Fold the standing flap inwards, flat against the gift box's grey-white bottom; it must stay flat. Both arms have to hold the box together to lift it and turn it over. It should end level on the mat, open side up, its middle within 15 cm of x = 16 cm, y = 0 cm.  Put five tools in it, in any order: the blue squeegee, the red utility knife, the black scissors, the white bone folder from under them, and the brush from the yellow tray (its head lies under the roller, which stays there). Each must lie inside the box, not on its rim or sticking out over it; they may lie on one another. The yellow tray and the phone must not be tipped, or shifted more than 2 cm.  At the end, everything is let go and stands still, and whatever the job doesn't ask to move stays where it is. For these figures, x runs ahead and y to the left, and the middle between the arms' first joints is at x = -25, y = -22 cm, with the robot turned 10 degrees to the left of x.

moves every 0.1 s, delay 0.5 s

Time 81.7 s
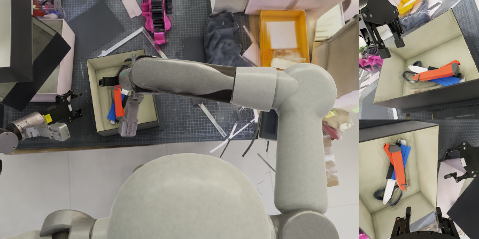C579 R449726318449584517414449493044e560661292 L421746311562558553516557419039e375676203

hold
hold
hold
hold
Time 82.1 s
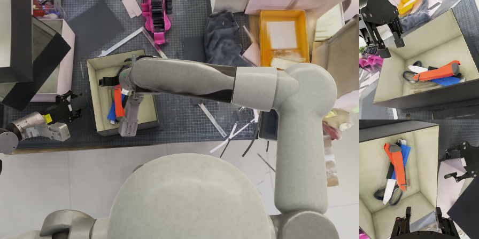C579 R449726318449584517414449493044e560661292 L421746311562558553516557419039e375676203

done
